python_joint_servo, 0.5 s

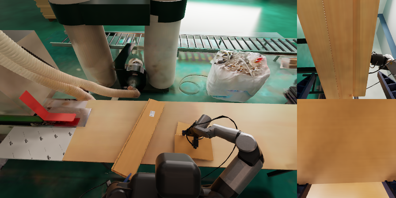R joints 58 -148 -57 -104 76 -51 -36, 434 -248 35, 18 -2 -98, 8 100 0, 102. L joints 66 50 -17 -119 5 -57 -2, 123 198 27, 85 -52 0, 0 0 100, 95. Camera -48 62 1046, 65 4 -76, 4 -100 -1
right.servo_j([1.012, -2.588, -1.001, -1.824, 1.334, -0.895, -0.620])
right.gripper.move(0.102)
left.servo_j([1.149, 0.879, -0.305, -2.084, 0.086, -0.987, -0.038])
left.gripper.move(0.095)

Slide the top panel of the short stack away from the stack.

right.servo_j([0.966, -2.514, -0.974, -1.982, 1.402, -0.887, -0.537])
left.servo_j([1.139, 0.908, -0.286, -2.070, 0.091, -1.003, -0.057])
left.gripper.move(0.102)
